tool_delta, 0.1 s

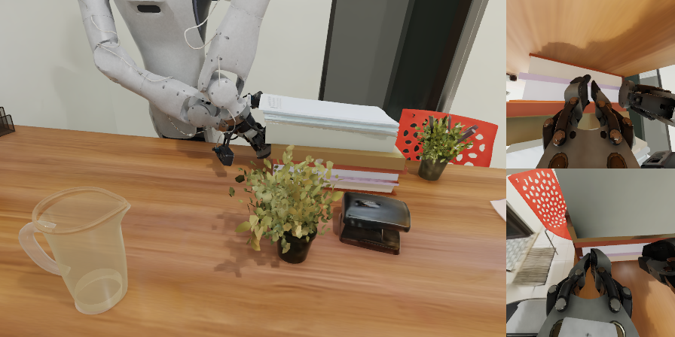R 82 446 969, 95 28 -17, -18 -1 -98, 0. L 58 447 876, 55 81 18, -38 6 92, 0. Camera 498, 2 50 87, 100 -4 0

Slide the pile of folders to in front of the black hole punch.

R507500505500502500500 L495495503501499499500
